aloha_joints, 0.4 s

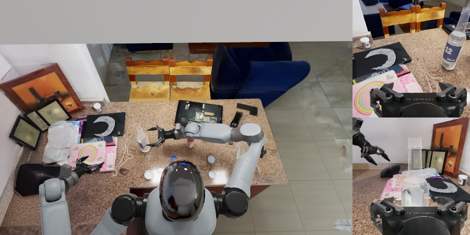R joints -156 -64 92 93 82 15 -22, 439 190 149, 1 97 -23, 100 0 0, 101. L joints 143 -53 -113 -121 -52 35 53, 296 466 173, 74 -31 -60, -38 -93 1, 102. Camera -150 23 1272, 55 -2 -84, -3 -100 0
[2.496, -0.916, -1.977, -2.104, -0.902, 0.607, 0.920, 1.00, -2.722, -1.110, 1.604, 1.626, 1.436, 0.263, -0.387, 1.00]

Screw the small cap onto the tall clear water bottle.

[2.496, -0.916, -1.977, -2.104, -0.902, 0.607, 0.920, 1.00, -2.747, -1.184, 1.616, 1.588, 1.443, 0.257, -0.354, 1.00]
